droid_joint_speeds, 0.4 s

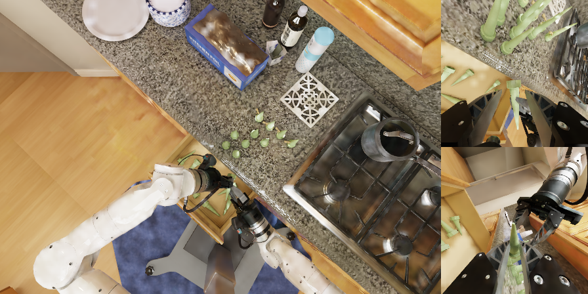R joints -24 -67 -28 -90 -5 -1 -46, 410 208 47, 39 91 13, 26 -24 94, 17. L joints 46 -5 -47 -111 -166 43 51, 418 234 68, 32 -47 -82, 23 -81 55, 44. Camera 397 250 952, 13 7 -99, 51 -86 0

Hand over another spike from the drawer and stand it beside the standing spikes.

[-0.12, 0.18, 0.46, -0.44, 0.93, 0.29, 0.34, 1.00, 0.21, 0.32, 0.27, -0.31, 1.26, 0.04, -1.13, 0.49]
